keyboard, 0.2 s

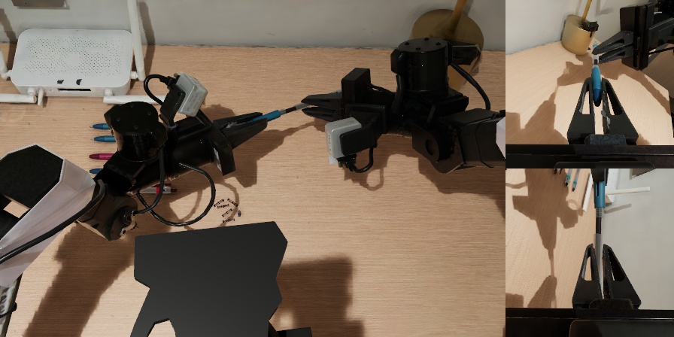R 100 690 441, -81 45 38, -18 -80 57, 8. L 24 684 411, 88 8 47, 46 -40 -79, 10. Camera 851, 2 90 44, 100 -3 0

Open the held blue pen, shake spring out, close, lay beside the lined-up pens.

R> w1 i3 q1 l1 x8 L> d2 w1 x10
